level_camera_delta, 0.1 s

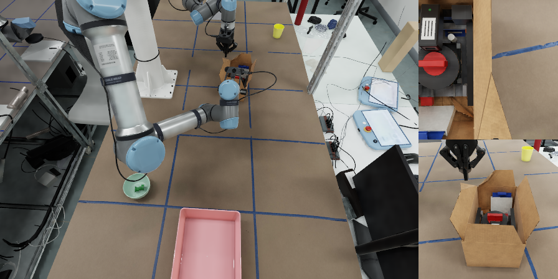R 122 806 867, 17 67 72, 97 0 -23, 45. L 102 844 1217, 0 100 0, -96 0 27, 0. Camera 1010, 0 82 57, 100 0 0

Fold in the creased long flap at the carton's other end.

R500500500500500500499 L486518496500500500500
